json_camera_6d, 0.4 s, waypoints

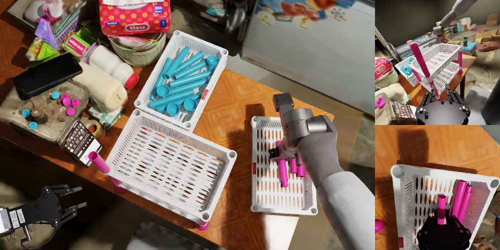R 272 96 1033, 7 33 94, 100 -8 -5, 19. L -238 159 783, 90 -26 36, 33 93 -14, 28. Camera 1018, 0 -34 -94
{"right": {"position": [0.272, 0.096, 1.033], "rotation": [-0.060, -0.939, 0.338, 0.996, -0.081, -0.049], "gripper": 0.019}, "left": {"position": [-0.238, 0.159, 0.783], "rotation": [0.300, -0.243, -0.922, 0.326, 0.935, -0.140], "gripper": 0.028}}

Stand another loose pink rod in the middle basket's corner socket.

{"right": {"position": [0.274, 0.085, 1.005], "rotation": [-0.060, -0.939, 0.339, 0.995, -0.081, -0.050], "gripper": 0.000}, "left": {"position": [-0.238, 0.159, 0.783], "rotation": [0.301, -0.242, -0.922, 0.327, 0.935, -0.139], "gripper": 0.027}}
